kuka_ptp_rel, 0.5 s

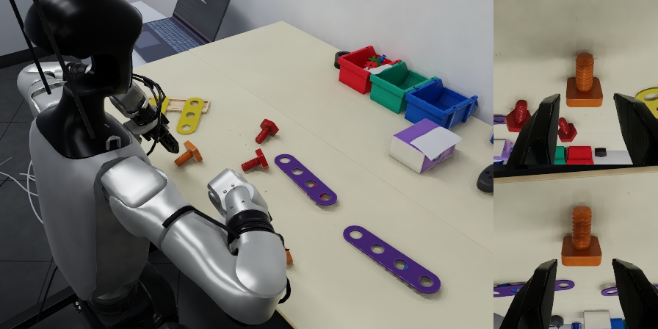R joints -20 -80 24 -52 -42 -22 78, 194 -166 71, 40 -3 -92, 9 100 0, 43. L joints -15 78 -11 -44 46 -39 -68, 218 182 69, 45 -2 -89, 3 100 -1, 43. Camera -188 -595 708, 49 61 -63, 78 -63 0

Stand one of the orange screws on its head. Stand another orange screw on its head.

R: PTP_REL {A1 3.28, A2 9.52, A3 8.35, A4 9.66, A5 -16.48, A6 -2.71, A7 -4.99}
R: GRIP(42.3)
L: PTP_REL {A1 -4.87, A2 -11.58, A3 -10.27, A4 12.76, A5 16.08, A6 -4.85, A7 6.32}
L: GRIP(42.4)
